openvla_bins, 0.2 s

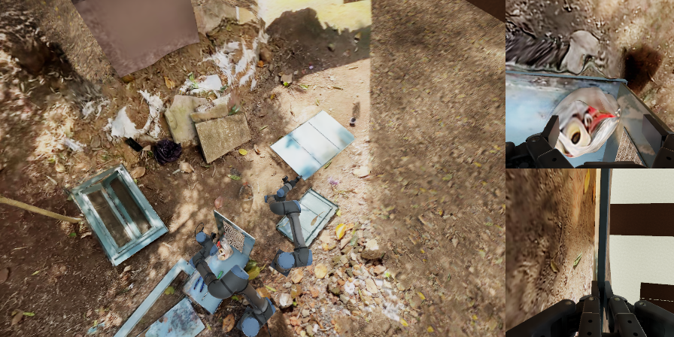R 493 85 2587, 74 -52 43, 13 -51 -85, 7. L -347 638 2189, 15 39 91, 44 -85 29, 87. Camera 2518, 0 -41 -91

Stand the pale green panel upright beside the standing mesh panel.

128 128 128 128 128 128 0 128 128 128 128 128 128 255
